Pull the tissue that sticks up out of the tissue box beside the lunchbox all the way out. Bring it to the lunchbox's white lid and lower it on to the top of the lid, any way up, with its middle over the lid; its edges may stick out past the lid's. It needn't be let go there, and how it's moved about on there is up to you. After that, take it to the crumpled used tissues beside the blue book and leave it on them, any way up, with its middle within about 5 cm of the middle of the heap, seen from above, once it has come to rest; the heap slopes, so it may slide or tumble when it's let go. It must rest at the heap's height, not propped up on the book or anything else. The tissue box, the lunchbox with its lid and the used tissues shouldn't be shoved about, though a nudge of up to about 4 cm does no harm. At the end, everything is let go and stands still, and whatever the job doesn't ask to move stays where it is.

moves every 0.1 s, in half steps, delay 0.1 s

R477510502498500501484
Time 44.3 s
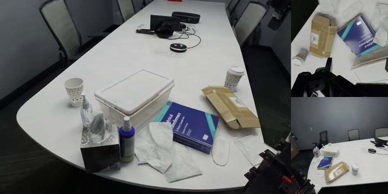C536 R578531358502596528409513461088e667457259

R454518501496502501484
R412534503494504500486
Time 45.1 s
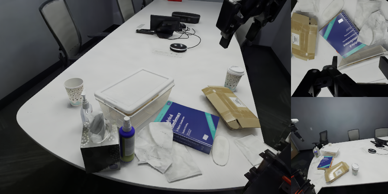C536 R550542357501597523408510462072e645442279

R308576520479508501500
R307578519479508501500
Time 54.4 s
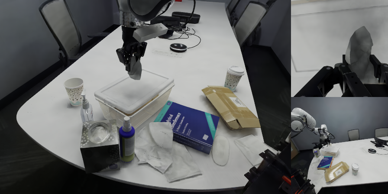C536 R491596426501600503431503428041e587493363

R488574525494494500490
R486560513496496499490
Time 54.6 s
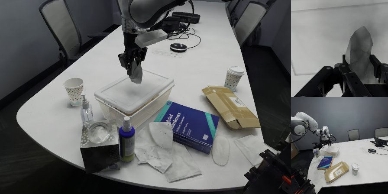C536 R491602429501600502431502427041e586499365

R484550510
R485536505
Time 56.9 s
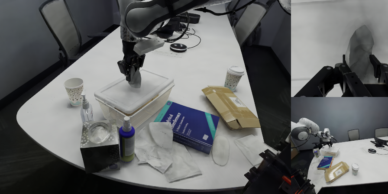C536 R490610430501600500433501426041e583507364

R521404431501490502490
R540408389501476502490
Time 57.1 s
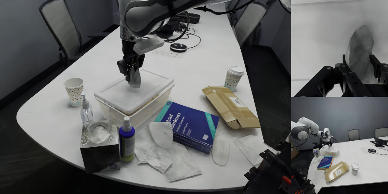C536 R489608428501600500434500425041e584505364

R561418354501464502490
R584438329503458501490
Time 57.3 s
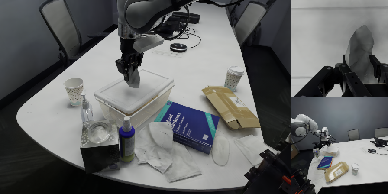C536 R488604421500600499439499421040e585498363

R601456315504454499490
R616472303503452497490
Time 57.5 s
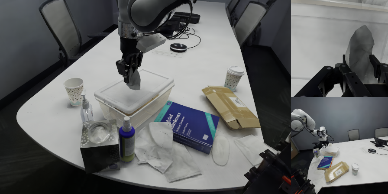C536 R490601411499600498447498415040e589488362

R620480297505450496490
R611496319506452500490
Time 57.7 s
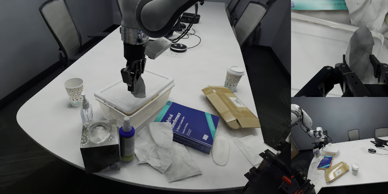C536 R495602396500600496457497410040e592480360

R600508344509454501490
R579544394510468503490
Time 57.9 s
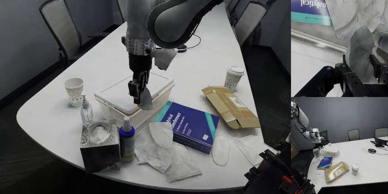C536 R500604382501600496468497405040e595474357

R557576433510480503490
R534590471508492506490
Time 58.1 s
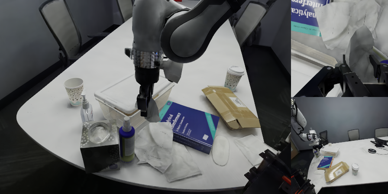C536 R506609373502600496477497403040e595472355

R514596491508498506490
R497578499506502506490
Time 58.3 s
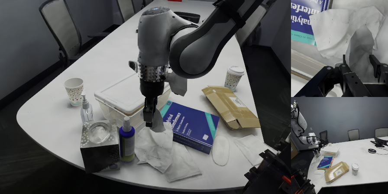C536 R509618370503600497480498402040e593474356

R488556502506502506490
R481534507506502506490
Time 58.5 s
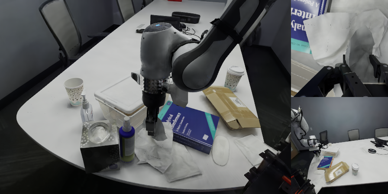C536 R511626369503600497480498402040e590479357

R479522512507502508490
R479516512507504508490
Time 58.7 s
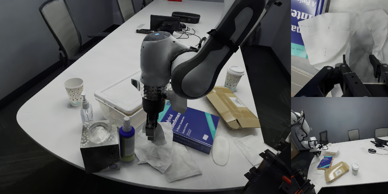C536 R511631369503600497481498402040e589482358

R481516511507504508490
R482504508506504506490
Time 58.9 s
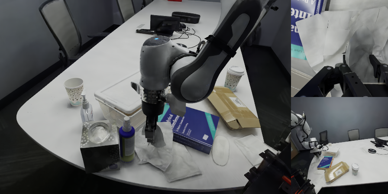C536 R511634369503600497481498402040e587484359

R484494508506502506490
R484484508506502506490
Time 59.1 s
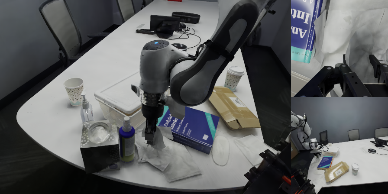C536 R511636369503600497480498402040e586486359

R484478508506502506490
R486478507506504506490
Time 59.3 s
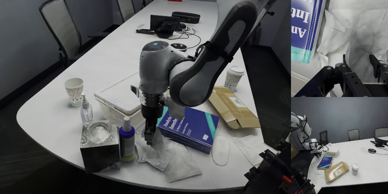C536 R510637369503600497481498402040e586487359

R486478507506504506490
R489478504506502506490
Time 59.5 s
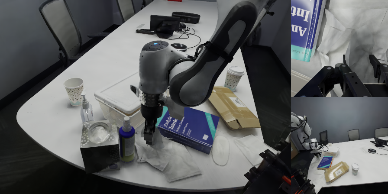C536 R510637370502600498480499402040e586487359

R495480504
R501482502
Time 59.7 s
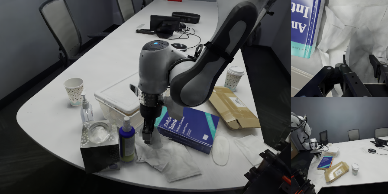C536 R508636370500600499480499402040e586486359

R506486500
R510490499
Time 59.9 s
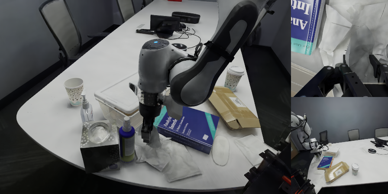C536 R507635371500600500479500402040e586486358

R509494497
R508498497
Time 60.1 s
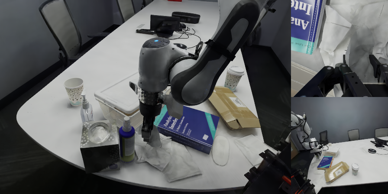C536 R508634371500600501479501402040e586485358

R505500496
hold
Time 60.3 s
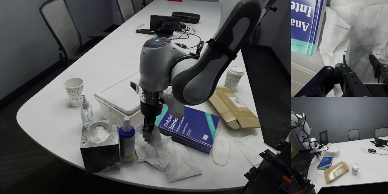C536 R509634370500600501480501402040e587484358

hold
hold
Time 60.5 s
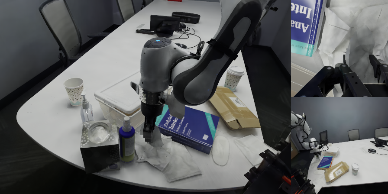C536 R509634370500600501480501402040e587484358

hold
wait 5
R498502501500500500540
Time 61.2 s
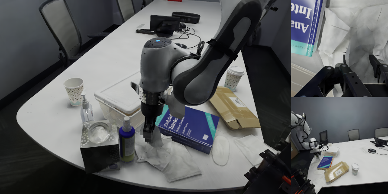C536 R509634370500600501480501402039e587484358

R496502501500500500540
R498502501500500500540
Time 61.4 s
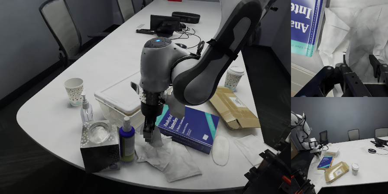C536 R509634370500600501480501402044e587484358

R498502501500500500537
R498502501500500500528
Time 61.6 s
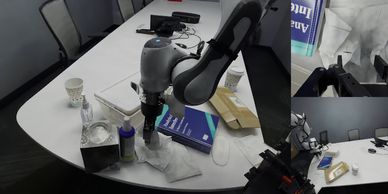C536 R509634370500600501480501402062e587484358

R498502501500500500518
R498476501500500500509
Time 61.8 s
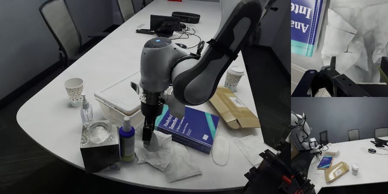C536 R509634370500600501480501402081e587484358

R498450501
R501412502
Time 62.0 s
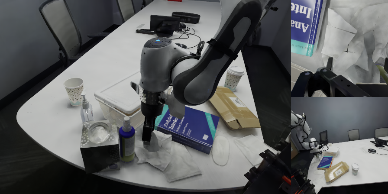C536 R508633370500600501480501402085e587484357

R508380499
R528360501
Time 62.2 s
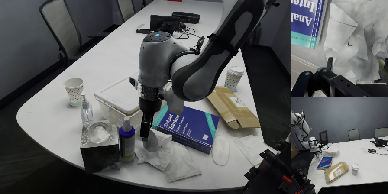C536 R506628371498600502479502402085e588481357

R546350503496500495500
R552372503494498494500
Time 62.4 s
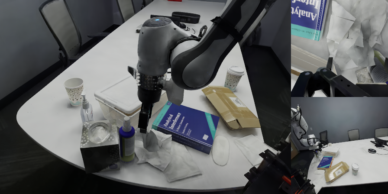C536 R505618372498600502478502402085e591475355

R555396500494496494500
R546436492494496494500
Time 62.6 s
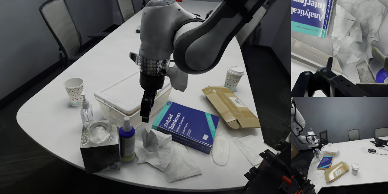C536 R507609374498600503477502403085e596469353

R536468487494496496500
R528488484494496496500
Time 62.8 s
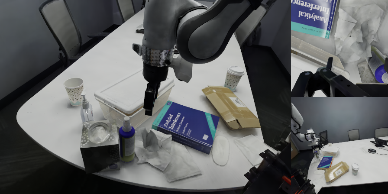C536 R509604375498600503477502403085e599465351

R522496484494496496500
R516496486493496498500
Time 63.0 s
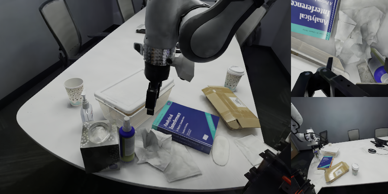C536 R510603374499600503478503403085e599464351

R513492489495496498500
R512492492495496498500
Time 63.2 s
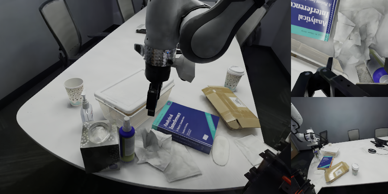C536 R511604373499600502478502402085e600464351

R509492497
R506494498
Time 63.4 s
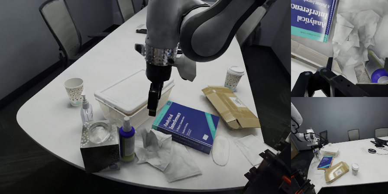C536 R512603373500600501479500402085e600464351

hold
hold
